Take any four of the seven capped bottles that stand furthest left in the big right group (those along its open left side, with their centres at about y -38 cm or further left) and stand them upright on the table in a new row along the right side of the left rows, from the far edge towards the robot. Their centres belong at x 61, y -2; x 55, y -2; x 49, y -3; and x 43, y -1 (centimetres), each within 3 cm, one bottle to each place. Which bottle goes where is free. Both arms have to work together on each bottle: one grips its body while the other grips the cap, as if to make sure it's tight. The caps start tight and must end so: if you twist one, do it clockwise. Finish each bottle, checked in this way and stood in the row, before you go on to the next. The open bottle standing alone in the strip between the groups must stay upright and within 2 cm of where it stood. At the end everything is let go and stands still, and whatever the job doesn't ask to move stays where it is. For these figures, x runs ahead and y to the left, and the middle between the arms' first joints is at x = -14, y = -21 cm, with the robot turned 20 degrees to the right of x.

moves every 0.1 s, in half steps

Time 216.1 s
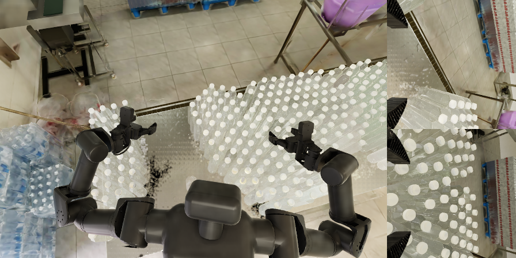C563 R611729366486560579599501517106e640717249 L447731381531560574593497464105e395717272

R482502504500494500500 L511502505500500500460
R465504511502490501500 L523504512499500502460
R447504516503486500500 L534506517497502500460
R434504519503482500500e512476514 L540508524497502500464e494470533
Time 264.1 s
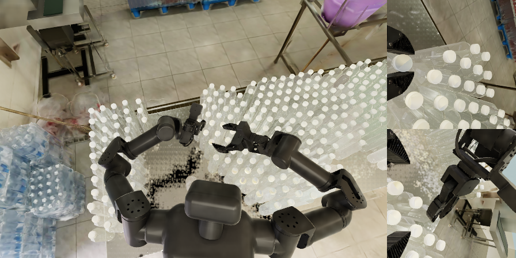C563 R532737362425550543550500587105e640701277 L514750391527570565592500461028e425715315

R466502520 L487484498500500500487
R447502528 L474460498
R440502535 L466438500
R437502536 L460422503
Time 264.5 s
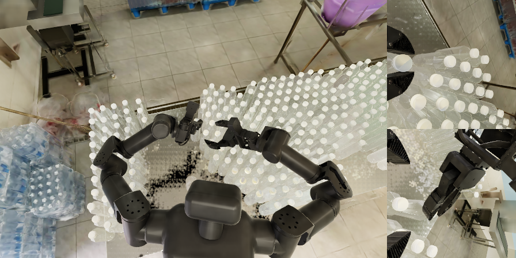C563 R521738368425550543550500587105e633706287 L509743388528572564592500461028e421712314

R437504536 L459424502
R436504537 L457428501
R436504537 L456428503
R437502536 L454430502
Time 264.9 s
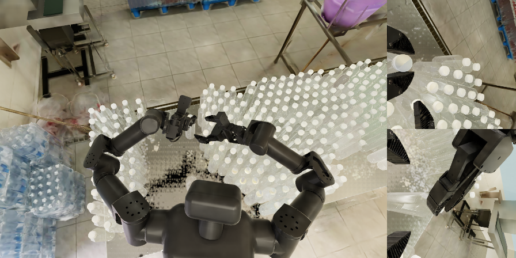C563 R509738375425550543550500587105e622709298 L501731387528572564592499461028e415705313

R437504536 L454430502
R441504534 L462442502
R450504528e448514531 L472456504
R461502523e458512524 L480468503
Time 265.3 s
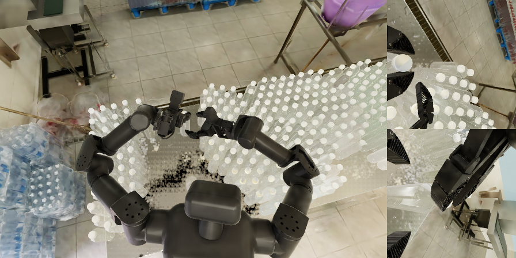C563 R498739382425550543550499587105e612711305 L494723386528571564592500461028e411700312

R476500512 L488478503
R483504510499500502477 L494486505
R481502513500500500477 L496490505e494484501
R477502511500500500480 L496492505e493482500
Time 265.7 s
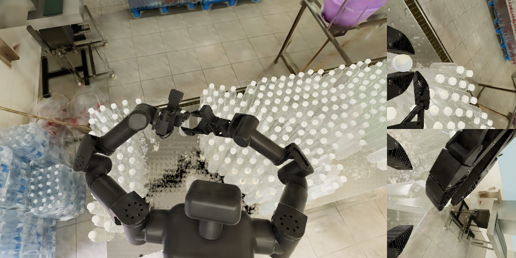C563 R494740384425550543550500587087e608712308 L493722387528571564592500461028e410698311

R481500509500500500491 L499492504
R486502509 L500492503
R486500509 L500492503
R486498509 L500494503
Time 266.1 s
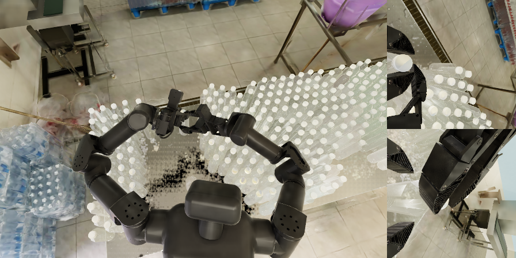C563 R491740386425550543550500586082e605712309 L493721387527571565592500461028e409697311

R486498509
R491498506
R494500501
hold
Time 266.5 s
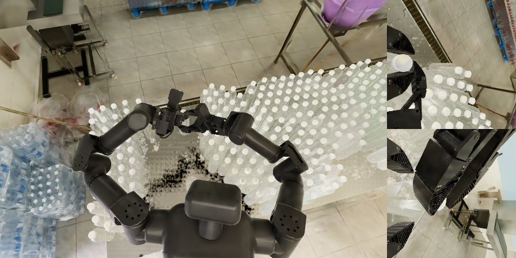C563 R489740386425550543550500587082e603712310 L493720387527571565592500461028e409697311

hold
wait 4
R498498503500500500461
R495498504500500500461
R496500502500500500469 L500500500500502500490
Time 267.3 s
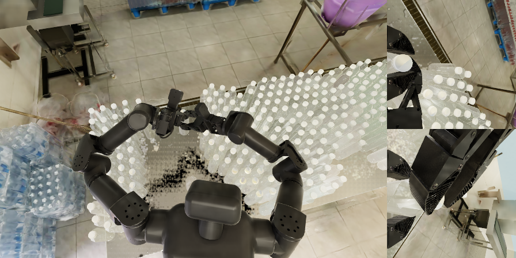C563 R489740387425550544550500586057e603712310 L493720387527571565592500461028e409697311

R497500498500498500486 L500500500500506500490
R497500498500498500487 L501500498500514500490
R497500498500500500487 L501498498500520500490
L501498498499518502490
